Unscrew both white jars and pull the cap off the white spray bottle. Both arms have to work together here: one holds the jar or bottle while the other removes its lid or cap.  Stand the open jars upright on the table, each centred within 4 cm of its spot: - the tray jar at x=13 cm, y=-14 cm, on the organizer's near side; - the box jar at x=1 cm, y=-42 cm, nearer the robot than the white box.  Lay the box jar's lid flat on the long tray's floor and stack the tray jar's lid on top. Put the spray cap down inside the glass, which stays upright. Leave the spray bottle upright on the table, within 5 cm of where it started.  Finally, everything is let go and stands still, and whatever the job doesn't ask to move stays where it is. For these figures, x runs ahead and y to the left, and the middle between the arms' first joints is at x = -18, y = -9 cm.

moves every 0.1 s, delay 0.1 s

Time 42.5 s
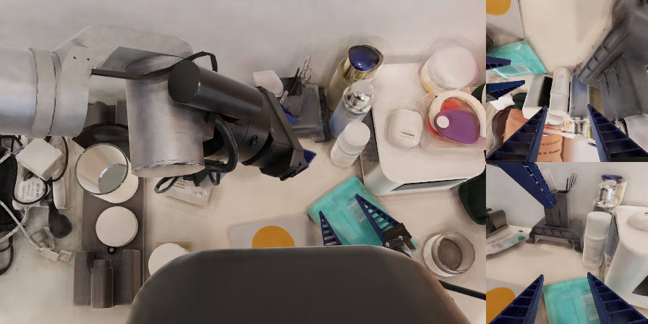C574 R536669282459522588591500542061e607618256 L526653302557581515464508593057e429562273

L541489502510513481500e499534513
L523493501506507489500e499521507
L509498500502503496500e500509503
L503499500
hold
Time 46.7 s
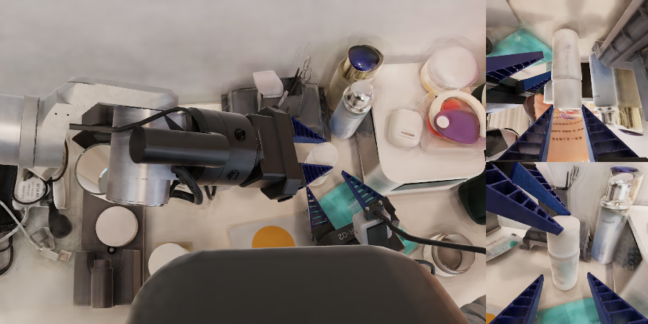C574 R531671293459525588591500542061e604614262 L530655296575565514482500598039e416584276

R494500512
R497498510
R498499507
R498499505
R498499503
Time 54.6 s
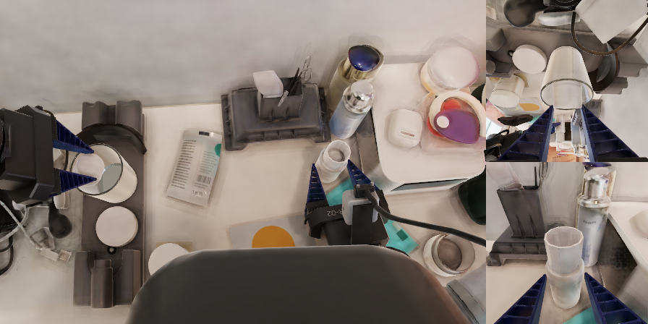C574 R534673300482526595598500519053e599625261 L447655291542590508483499598039e382572232

Re504501495 L505513500
R502500494500499500500 L505513500
R503500489501497500500 L506513500
R504502485501497500500 L505511500
R504502486501497500500 L503508500
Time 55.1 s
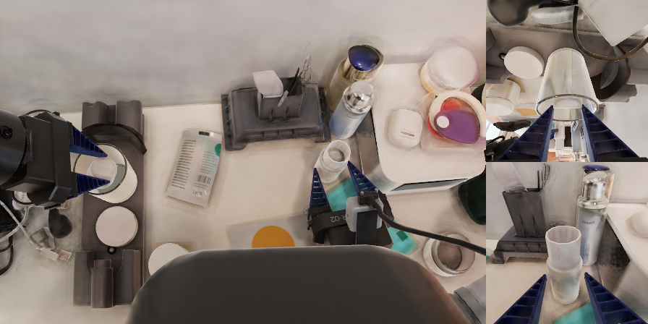C574 R535672297479524595598500521054e601625259 L450661292542591508483499598039e383573236

R504502486500497500500 L502505500
R504502486500497500500 L501503500
R503501486500496500500 L501502500500500500514
R504500486500495500500
R504497486500493500500
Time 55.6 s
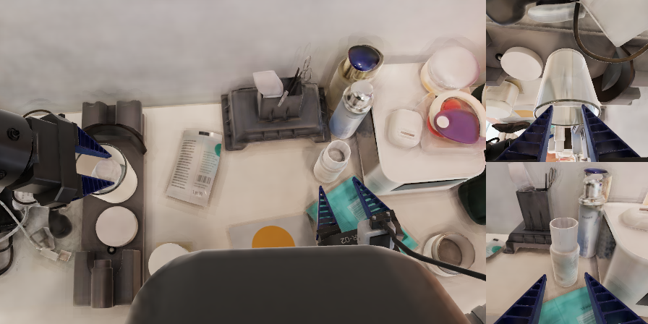C574 R537671291473522594596500527054e604624255 L450663292542590508483499598042e383574237

R504496487500491500500 L500502499
R503495489501491500500 L500502499
R504494489501491499500e508479503 L497497499
R504494488500490499500e507476504 L495491498
R503494489500490499500 L494489498499500501496
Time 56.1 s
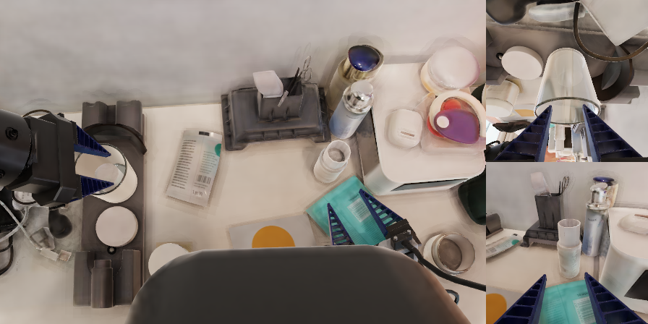C574 R538668284459521589591500542054e610615254 L450662292542590508483500598046e383573237

R503497494500495499500 L495490500500500500493
R502500499 L497491501501500500495
L497493501
L498494501
L498495500
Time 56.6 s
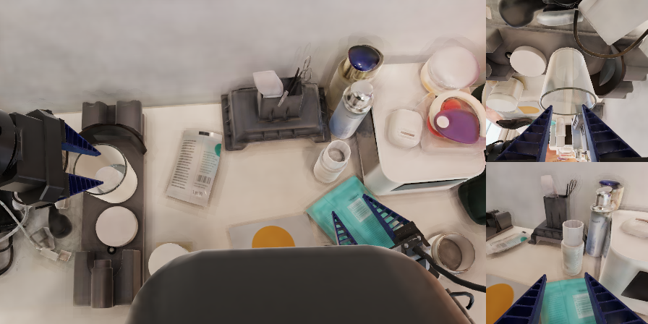C574 R539667282453521586588500548054e612610254 L448657291541591507483500599042e382572234

L498495501
L498495501
L498495501
L498496500
L498496500
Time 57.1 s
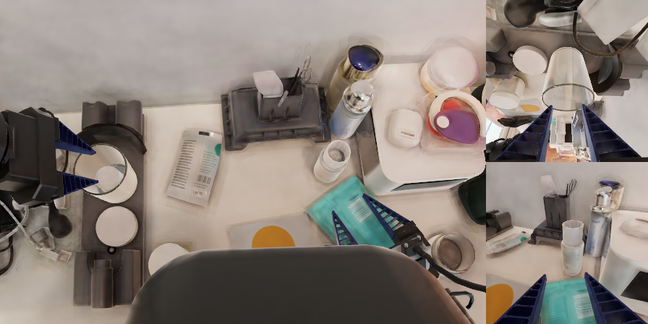C574 R539667282453521586588500548054e612610254 L447655291541591507483500598042e382572233

L499497501
L499497501500500500534
L499497501500500500534
L499496501500500500521
Re497502504 L499496501
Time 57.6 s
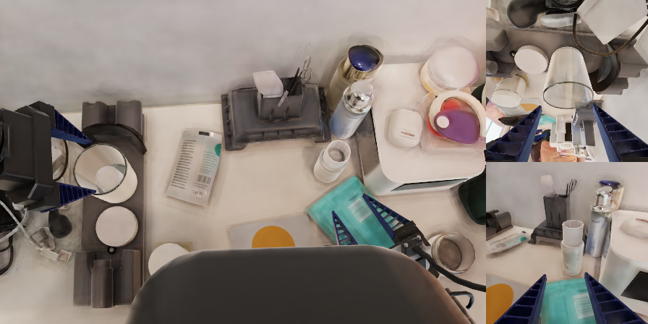C574 R539667282453521586588500548054e612610254 L446654291541591507483500599074e382572232

Re497502504 L498496501
L498496500
L499496501
L499497501
L499498501
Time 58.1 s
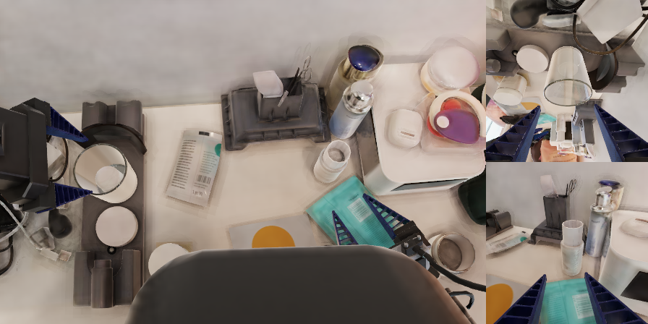C574 R539667282453521586588500548054e611610255 L445652291541591507483500599076e382571231

hold
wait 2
R496500499500498501500e499501501
R485502499500494502500e498501503
R470503498500489502500e495501507
R457502497500484502500e493501510
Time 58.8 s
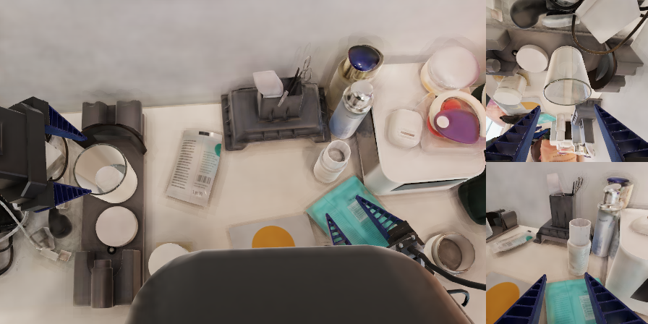C574 R535668281448521583585502553054e610610256 L445652291541591507483500598076e382571231

R448503493500480502500e491500513
R444503489500478502500e489500515
R442502484500476501500e488498516
R444502480501474500500e487496517
R449502477501474499500e487495517
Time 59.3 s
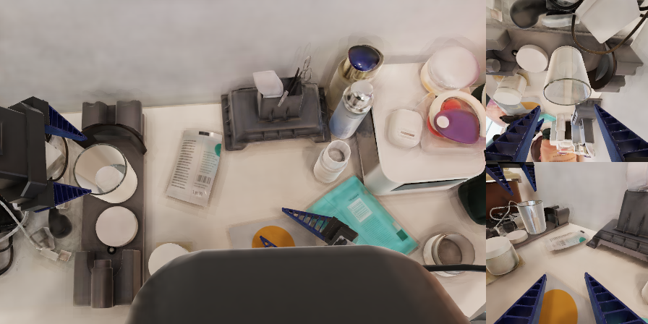C574 R507670273420521556558505582054e605610263 L445652291541591507483500598076e382571231

R455503476501475498500e487495516
R462503476502477497500e487495514
R471504478502480496500e488495512
R478504481502483496500e490495510
R485503486502487497500e492496508
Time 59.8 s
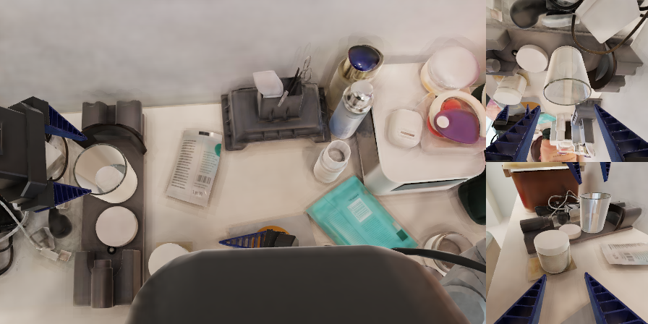C574 R488673259405525518519502598054e599607270 L445652291541591507483500598076e382571231

R492501493502493499500e495498504
R497500498e499499501
hold
hold
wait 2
R494501502500499500525
